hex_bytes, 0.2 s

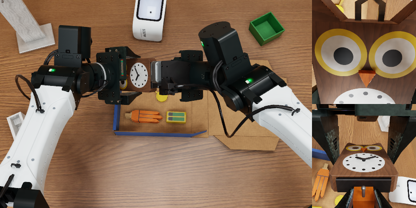R -15 686 301, -77 58 28, 0 -43 90, 20. L -74 719 317, 64 70 33, -3 -41 91, 77. Camera 905, -4 95 32, 100 4 0

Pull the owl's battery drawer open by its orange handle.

8057F37AC82E80E80BE997FB8018008007DF80A68B
